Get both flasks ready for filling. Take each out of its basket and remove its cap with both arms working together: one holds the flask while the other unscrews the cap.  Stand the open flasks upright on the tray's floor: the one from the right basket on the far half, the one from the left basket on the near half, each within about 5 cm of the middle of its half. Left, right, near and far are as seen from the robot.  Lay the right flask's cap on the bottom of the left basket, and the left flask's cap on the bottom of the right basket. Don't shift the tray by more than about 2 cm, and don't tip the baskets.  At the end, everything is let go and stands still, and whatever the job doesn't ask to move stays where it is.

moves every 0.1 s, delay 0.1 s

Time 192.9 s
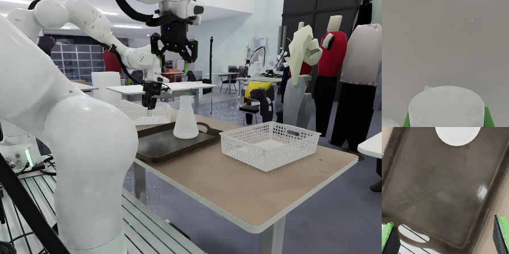C515 R485509460497587550594519472074e417455332 L442572576486599492551500414047e360457523

hold
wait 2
R499499501499501500500 L500489501
R498499501498501500500 L500479501
R497500502497501500500 L499470500
R497500501497502500500 L498470499
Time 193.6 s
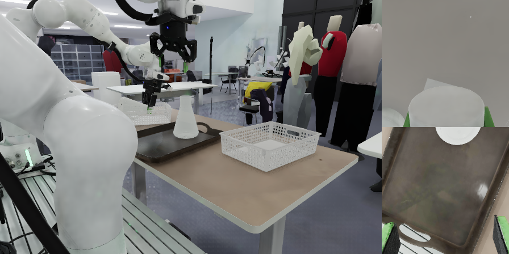C515 R485509461497587548594519471074e417455332 L442567577486599492551500414047e359456522

R496500502497502500500 L499470497499501499490
R495499502497502500500 L500468495499502498490
R495499502496502500500 L501467487498504494490
R496500502496502500500 L502469481498505491490
R497500502497501500500 L502477481498505491490
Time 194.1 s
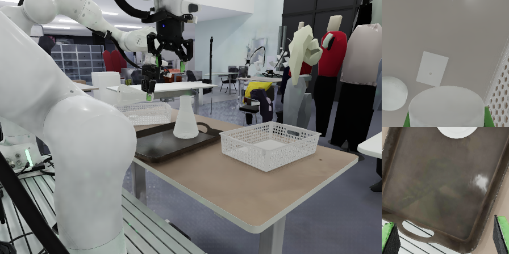C515 R482508462498590543593517467074e416454334 L443551574491599491547496412047e351452520

R497500502497502500500 L502479480497506490490
R496499502496502500500 L505480476496507488490
R495499503497502500500 L504482477497506489490
R495499503497502500500 L502483476497506489490
R495500502496502500500 L505484473496508487490
